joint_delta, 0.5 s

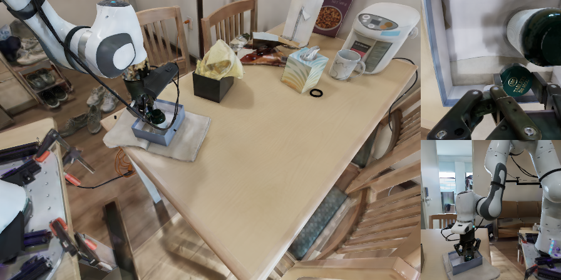R joints -12 24 25 -142 -30 161 -90, 436 138 66, -2 -1 -100, -76 -64 2, 40. Camera 358 -421 581, 32 54 -78, 86 -51 0

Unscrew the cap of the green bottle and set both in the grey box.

R550561442532447541539460
